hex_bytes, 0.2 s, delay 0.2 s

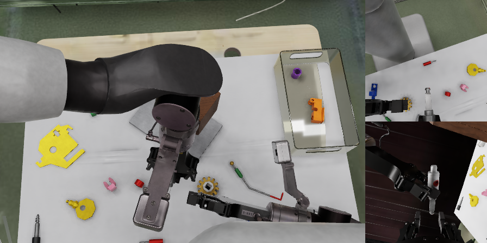R 25 744 101, -97 -4 23, 2 96 27, 32. L -21 736 146, -9 97 -24, -97 -3 24, 22. Camera 964, 0 95 32, 100 0 0

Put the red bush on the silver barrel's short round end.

8008008008008008008727EA7A87DE7FE7FC806FFF
